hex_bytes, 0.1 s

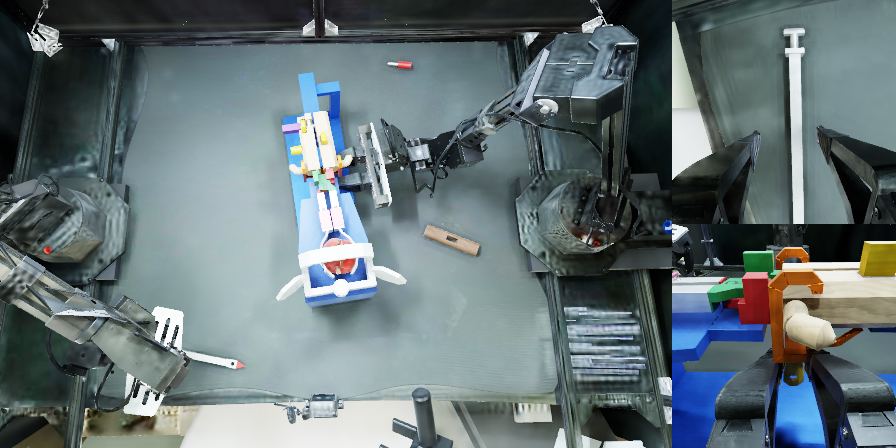R -19 729 275, -98 1 -20, -20 -2 98, 13. L -299 758 -34, -44 90 4, 18 4 98, 44. Camera 812, 1 97 25, 100 -1 0

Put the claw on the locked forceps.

7DF7FF7FF800800800FFF80080080080080080043A
